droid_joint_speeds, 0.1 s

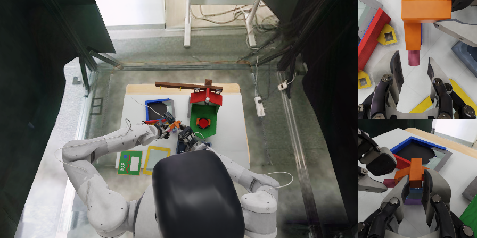R joints -69 -57 21 -90 -52 16 -11, 457 29 102, 77 63 -10, 64 -77 0, 16. L joints 23 -48 15 -95 15 6 -26, 443 90 74, 35 -46 -82, -77 -63 2, 36. Camera 29 17 1239, 39 1 -92, 0 -100 -1

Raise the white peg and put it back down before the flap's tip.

[0.00, 0.00, 0.00, 0.00, 0.00, 0.00, 0.00, 1.00, -0.19, 0.35, -0.06, -0.49, -0.08, 0.14, -0.21, 0.72]
